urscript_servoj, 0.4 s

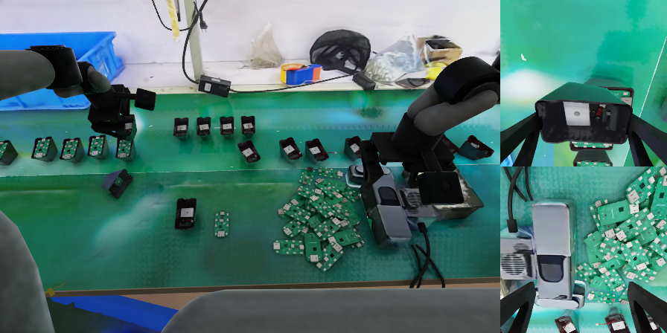R joints -30 86 -19 -140 -10 -49 -88, 356 -195 160, 0 -3 -100, 3 100 -3, 78. L joints -70 55 -70 -70 1 9 -53, 593 388 119, 31 3 -95, -95 -8 -31, 72. Torso joints 499. Base. Camera 65 58 505, 69 0 -72, 0 -100 -1
servoj([-0.5183, 1.4998, -0.3336, -2.4501, -0.1713, -0.8470, -1.5365]) # right
rq_move(34) # right
servoj([-1.2242, 0.9618, -1.2198, -1.2168, 0.0216, 0.1512, -0.9327]) # left
rq_move(51) # left
set_torso([0.499])
set_base([0.000, 0.000, 0.0000])

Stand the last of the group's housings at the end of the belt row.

rq_move(35) # right
servoj([-1.0924, 0.4963, -0.7805, -0.6395, -0.3916, -0.0550, -1.0322]) # left
rq_move(99) # left
set_base([0.000, 0.000, -0.0007])
